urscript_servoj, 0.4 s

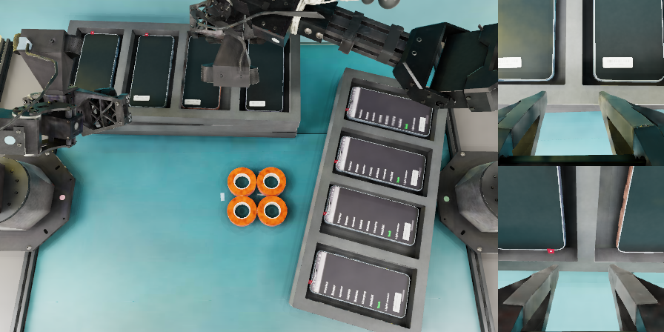R joints -24 42 -44 -18 84 -113, 292 32 144, 33 -2 -94, 2 100 -1, 36. L joints 8 -26 53 45 64 -101, 154 275 152, 64 -3 -77, -3 -100 1, 38. Camera -136 5 694, 29 1 -96, 0 -100 -1
servoj([-0.4116, 0.7350, -0.7612, -0.3066, 1.4736, -1.9780]) # right
rq_move(103) # right
servoj([0.1452, -0.4621, 0.9164, 0.7778, 1.1120, -1.7597]) # left
rq_move(96) # left

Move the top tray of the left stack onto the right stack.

servoj([-0.4281, 0.7706, -0.8576, -0.3128, 1.5076, -1.9976]) # right
rq_move(102) # right
servoj([0.1452, -0.4594, 0.9196, 0.7815, 1.1121, -1.7561]) # left
rq_move(97) # left
